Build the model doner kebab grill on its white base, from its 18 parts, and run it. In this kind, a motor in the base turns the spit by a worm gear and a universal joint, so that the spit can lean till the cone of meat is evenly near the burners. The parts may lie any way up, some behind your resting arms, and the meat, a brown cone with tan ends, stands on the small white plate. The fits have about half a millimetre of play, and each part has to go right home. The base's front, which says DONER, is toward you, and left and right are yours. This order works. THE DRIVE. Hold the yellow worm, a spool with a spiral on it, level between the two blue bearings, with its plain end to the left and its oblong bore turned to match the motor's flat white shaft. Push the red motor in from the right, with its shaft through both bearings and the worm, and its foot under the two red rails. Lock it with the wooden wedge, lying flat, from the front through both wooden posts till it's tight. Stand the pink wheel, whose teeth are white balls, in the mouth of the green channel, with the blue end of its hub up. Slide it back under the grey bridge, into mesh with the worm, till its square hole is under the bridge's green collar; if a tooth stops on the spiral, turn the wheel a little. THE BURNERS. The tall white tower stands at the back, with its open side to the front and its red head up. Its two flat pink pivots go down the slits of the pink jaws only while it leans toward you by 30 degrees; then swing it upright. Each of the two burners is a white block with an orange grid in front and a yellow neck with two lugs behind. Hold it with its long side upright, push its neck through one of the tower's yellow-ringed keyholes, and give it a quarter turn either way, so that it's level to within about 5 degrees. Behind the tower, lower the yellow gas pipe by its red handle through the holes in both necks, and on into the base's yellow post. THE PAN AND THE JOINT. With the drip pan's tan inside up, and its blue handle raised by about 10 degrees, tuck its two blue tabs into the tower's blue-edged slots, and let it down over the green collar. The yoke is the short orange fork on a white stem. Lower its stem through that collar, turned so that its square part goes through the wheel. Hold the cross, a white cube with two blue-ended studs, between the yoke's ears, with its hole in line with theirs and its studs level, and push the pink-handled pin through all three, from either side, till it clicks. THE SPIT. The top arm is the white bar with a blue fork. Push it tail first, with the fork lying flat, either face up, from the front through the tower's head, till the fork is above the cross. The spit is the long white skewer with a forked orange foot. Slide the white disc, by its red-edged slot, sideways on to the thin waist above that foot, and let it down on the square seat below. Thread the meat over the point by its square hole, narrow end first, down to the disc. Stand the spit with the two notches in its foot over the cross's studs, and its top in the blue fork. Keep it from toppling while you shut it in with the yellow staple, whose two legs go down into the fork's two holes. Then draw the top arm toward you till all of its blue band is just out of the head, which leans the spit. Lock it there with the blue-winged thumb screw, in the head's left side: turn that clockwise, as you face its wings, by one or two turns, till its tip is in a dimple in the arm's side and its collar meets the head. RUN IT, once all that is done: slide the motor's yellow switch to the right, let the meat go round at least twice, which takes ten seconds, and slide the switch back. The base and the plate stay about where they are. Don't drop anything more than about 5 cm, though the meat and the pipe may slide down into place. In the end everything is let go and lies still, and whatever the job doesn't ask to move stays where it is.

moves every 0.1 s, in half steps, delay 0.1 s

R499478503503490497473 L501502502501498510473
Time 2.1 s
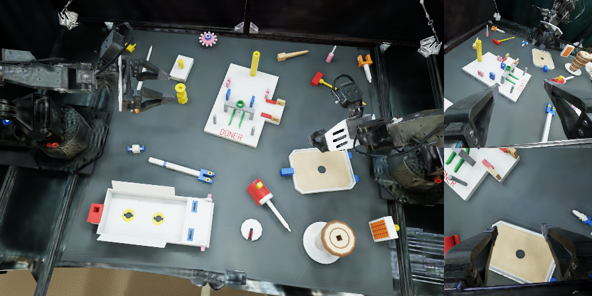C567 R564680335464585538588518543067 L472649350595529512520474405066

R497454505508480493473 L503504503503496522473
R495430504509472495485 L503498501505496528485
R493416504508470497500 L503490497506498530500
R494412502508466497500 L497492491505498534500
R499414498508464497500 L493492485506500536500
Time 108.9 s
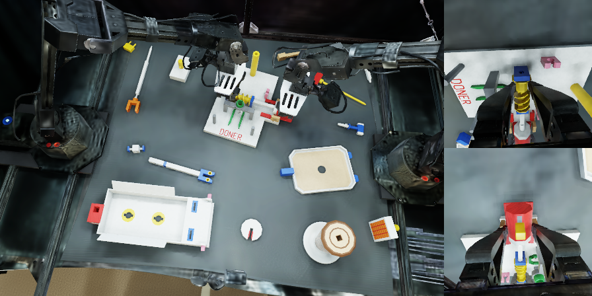C567 R544689359499600501467500406036 L509691371502600499533501594017

hold
hold
R498502501
hold
R498504501
R496504501
R496504501
R496502501
R496502501
R498504501
R496504501
R498504501
R498504501
R498504501
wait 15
R500504500
hold
R500504500
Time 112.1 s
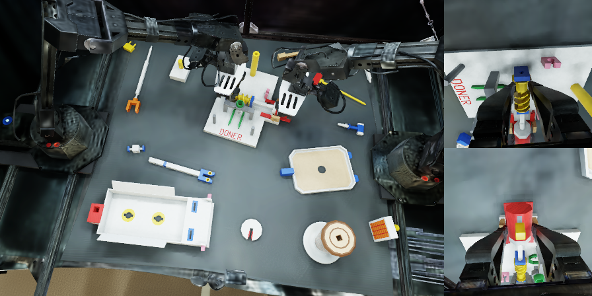C567 R544690359499600501467500405036 L509691371502600499533500594017

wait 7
R498500501
R494500502
R492500503
R491498503
R487498504
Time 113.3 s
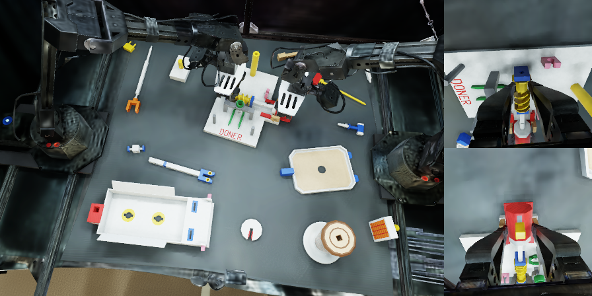C567 R543690359500600500467500405036 L509691371502600499533500594017

R500500500
R500500500500500500490
R503498501
hold
R502498499500500500514
R502498499500500500507
R502498499500500500505
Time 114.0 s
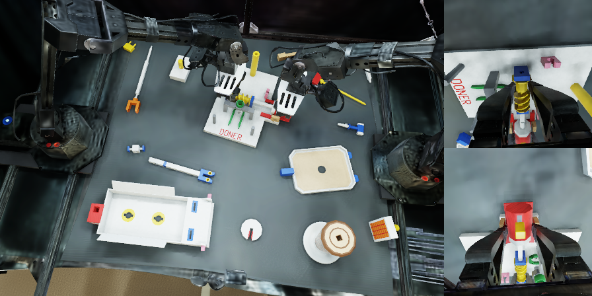C567 R543690360500600501468501405039 L509691371502600499533500594017

R499498496
R499498496
R501500496
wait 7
R499496498
R501498497
R499496498
R501496497
hold
hold
hold
hold
R500496500
R500496500
R500496500
hold
hold
R500496500
R500496500
R500494500
R501496504
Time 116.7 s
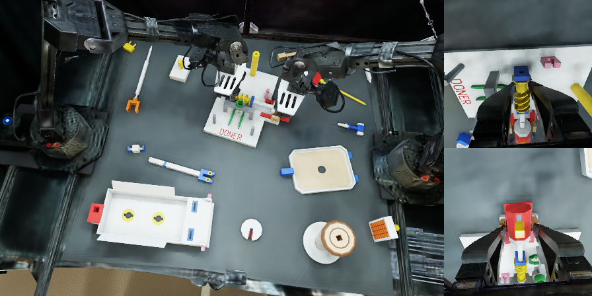C567 R543690359501600500467500405041 L509691371502600499533500594017

R501494508
R500496506
R503496508
R500494506
R500496506
R499496504
R501496504
R501498504
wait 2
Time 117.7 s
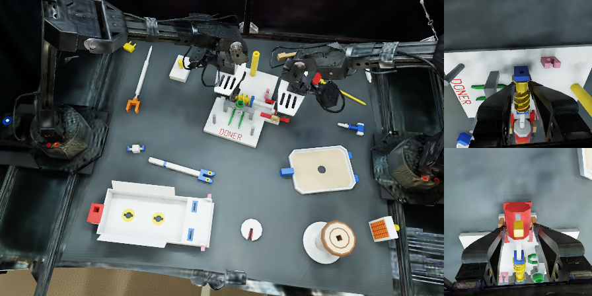C567 R543689359500600500468500405041 L509691371502600499533500594017

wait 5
R500500500500500500495
R501500502500500500495
R500502500500500500492
R500500500500500500492
R499500498500500500492
R499500498500500500495
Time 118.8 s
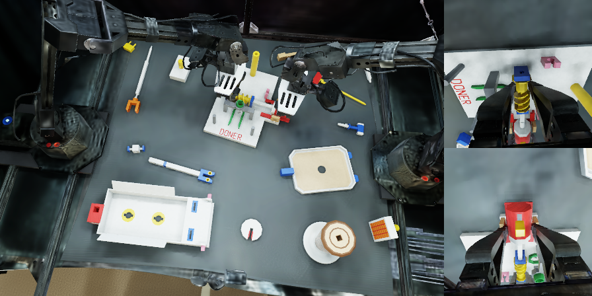C567 R543689359500600500468500405036 L509691371502600499533500594017

R499500498500500500495
R499500498500500500506
hold
hold
hold
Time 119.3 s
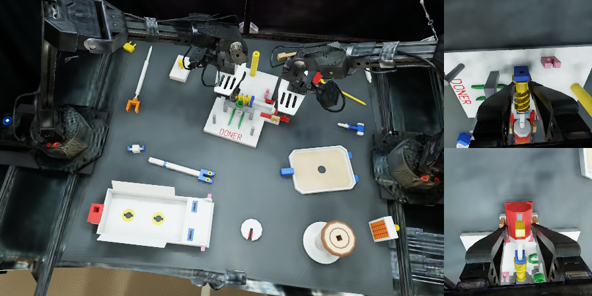C567 R543689359500600500468500405036 L509691371502600499533500594017

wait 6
R499500503
R497500503
R492500503
R491500503
R489500504
R485502505
R485502505
R485502505
R487502506
R487502506
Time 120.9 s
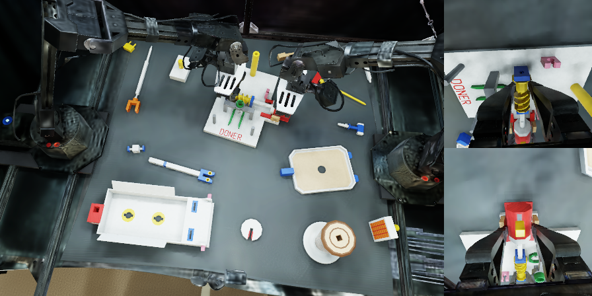C567 R543689360501600500468500405036 L509691371502600499533500594017

R491502503
R491502503
R491502505
R492502503
R495502504
R496502501
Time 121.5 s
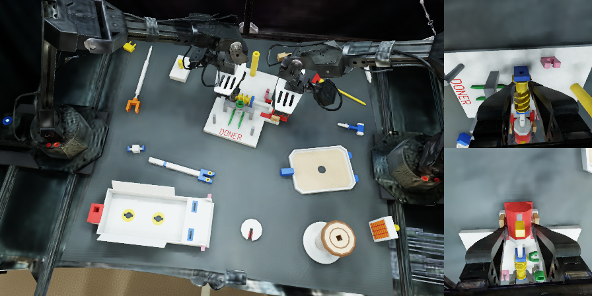C567 R541689360500600500468500405036 L509691371502600499533500594017

hold
hold
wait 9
L500500500500500500514
L502500499500500500513
L500500500500500500511
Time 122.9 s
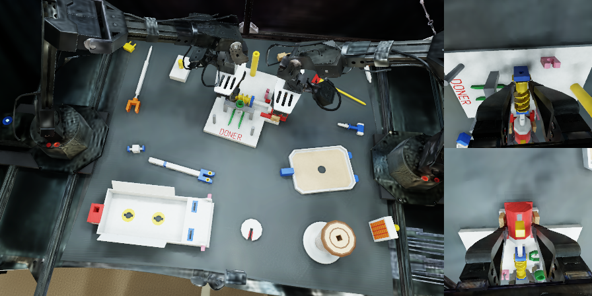C567 R541689360500600500467500405036 L509691371502600499533500594023

hold
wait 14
R496500501
R492500503
R491500503
R489500504
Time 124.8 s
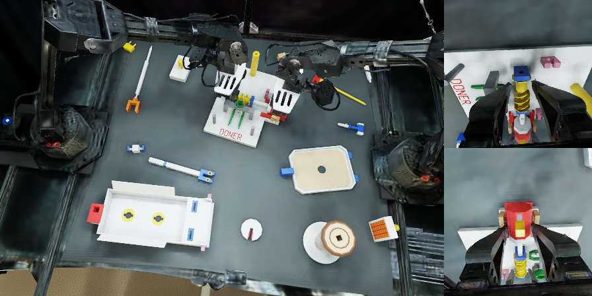C567 R540689361500600500468500405036 L509691371502600499533500594029

R487500504
R489500504
R489500504
R489500504
R489500504
